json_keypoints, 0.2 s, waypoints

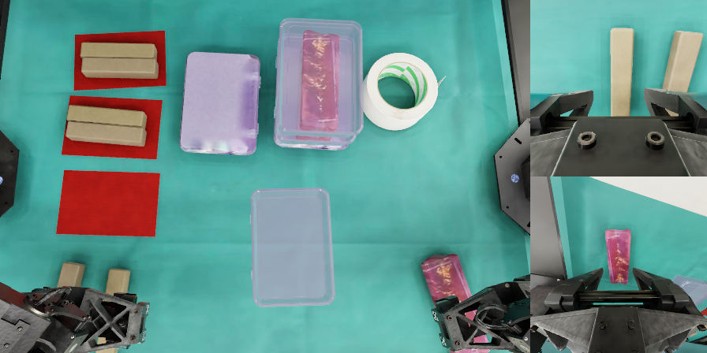R -184 -289 57, 0 0 -100, -25 97 0, 64. L -189 210 63, -2 -2 -100, 8 100 -2, 53. Camera -134 10 680, 21 -3 -98, 0 -100 3
{"right": {"points": [-183.6, -289.0, 176.9, -173.2, -330.2, 57.0, -194.2, -248.5, 56.8]}, "left": {"points": [-186.5, 211.8, 183.1, -186.0, 245.8, 62.4, -191.9, 173.3, 63.8]}}

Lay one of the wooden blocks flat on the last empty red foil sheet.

{"right": {"points": [-184.6, -288.3, 176.8, -173.8, -329.7, 57.0, -195.1, -247.6, 56.7]}, "left": {"points": [-190.1, 212.9, 173.0, -187.1, 248.9, 53.0, -193.8, 177.4, 52.9]}}
